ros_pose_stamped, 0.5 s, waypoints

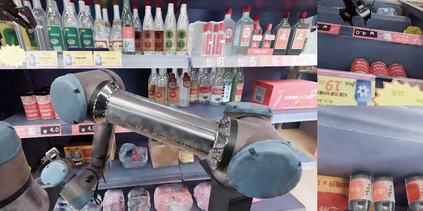R 427 314 -525, 84 15 -52, -16 99 2, 59. L 372 367 66, 45 2 -89, -2 100 2, 88. Camera -330 35 30, 91 -24 -33, -25 -97 0
right_pose: {position: {x: 0.4268, y: 0.3140, z: -0.5250}, orientation: {x: -0.063, y: 0.871, z: 0.049, w: 0.486}}
right_gripper: {position: 0.0588}
left_pose: {position: {x: 0.3724, y: 0.3669, z: 0.0658}, orientation: {x: -0.006, y: 0.973, z: 0.011, w: 0.230}}
left_gripper: {position: 0.0876}

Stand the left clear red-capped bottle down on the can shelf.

right_pose: {position: {x: 0.3533, y: 0.1908, z: -0.4234}, orientation: {x: -0.041, y: 0.880, z: 0.040, w: 0.472}}
right_gripper: {position: 0.0586}
